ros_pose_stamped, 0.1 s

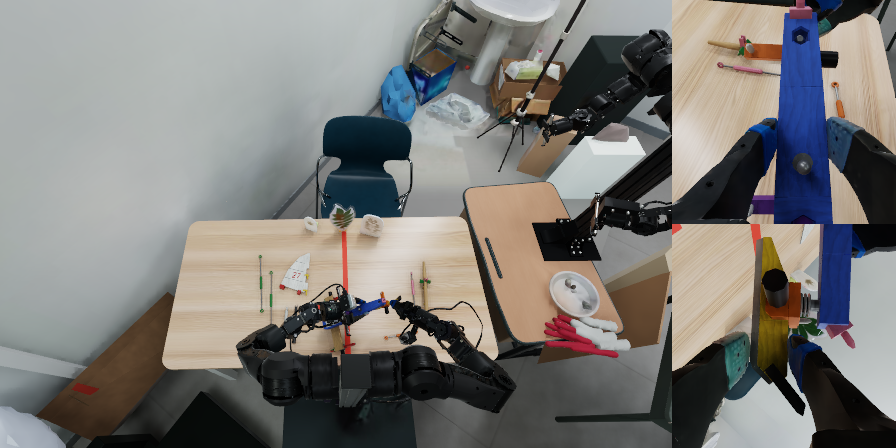R 248 -171 169, 60 63 -49, -2 63 78, 23. L 241 -75 155, 16 -93 -33, -99 -17 -1, 30. Camera -97 46 1329, 49 -3 -87, -4 -100 1
right_pose: {position: {x: 0.2482, y: -0.1713, z: 0.1692}, orientation: {x: 0.129, y: 0.855, z: 0.412, w: 0.289}}
right_gripper: {position: 0.0234}
left_pose: {position: {x: 0.2411, y: -0.0749, z: 0.1548}, orientation: {x: 0.622, y: -0.525, z: 0.446, w: 0.372}}
left_gripper: {position: 0.0302}

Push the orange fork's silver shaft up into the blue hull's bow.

right_pose: {position: {x: 0.2463, y: -0.1590, z: 0.1816}, orientation: {x: 0.105, y: 0.850, z: 0.424, w: 0.293}}
right_gripper: {position: 0.0000}
left_pose: {position: {x: 0.2400, y: -0.0749, z: 0.1493}, orientation: {x: 0.629, y: -0.533, z: 0.435, w: 0.363}}
left_gripper: {position: 0.0000}
